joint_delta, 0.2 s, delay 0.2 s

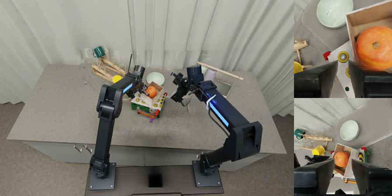R joints 14 83 67 -26 -5 -133, 406 -138 365, 70 27 -67, -26 -77 -58, 30. L joints -21 131 99 -27 1 -146, 519 55 178, 46 -18 -87, -75 -60 -27, 17. Camera -164 44 1059, 56 -2 -83, -3 -100 0

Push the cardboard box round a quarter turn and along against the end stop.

R500500500500500500501 L482464438532501370501
